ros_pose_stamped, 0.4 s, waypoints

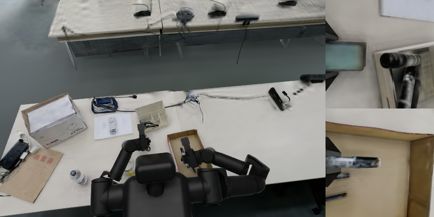R 276 -198 82, 34 8 -94, 22 -98 -1, 18. L 443 78 22, 42 2 -91, 8 -100 1, 45. Camera -149 -23 1366, 54 -4 -84, -9 -100 -1
right_pose: {position: {x: 0.2762, y: -0.1984, z: 0.0817}, orientation: {x: -0.979, y: -0.108, z: -0.174, w: 0.022}}
right_gripper: {position: 0.0181}
left_pose: {position: {x: 0.4428, y: 0.0783, z: 0.0223}, orientation: {x: -0.975, y: -0.041, z: -0.217, w: 0.003}}
left_gripper: {position: 0.0452}

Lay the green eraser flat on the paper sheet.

right_pose: {position: {x: 0.3731, y: -0.1654, z: 0.1202}, orientation: {x: -0.944, y: -0.122, z: -0.302, w: 0.055}}
right_gripper: {position: 0.0000}
left_pose: {position: {x: 0.4716, y: 0.1146, z: 0.0566}, orientation: {x: -0.975, y: -0.051, z: -0.218, w: 0.010}}
left_gripper: {position: 0.0000}
